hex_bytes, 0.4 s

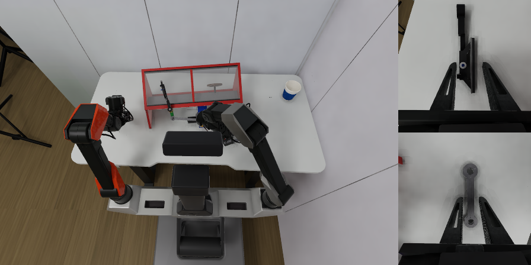R 138 873 443, 49 87 7, 14 0 -99, 23. L -420 862 584, -38 63 68, 92 29 25, 37. Camera 892, -1 87 48, 100 2 0

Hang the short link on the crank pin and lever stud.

8037FE856800800800C4E800800800800800800A20
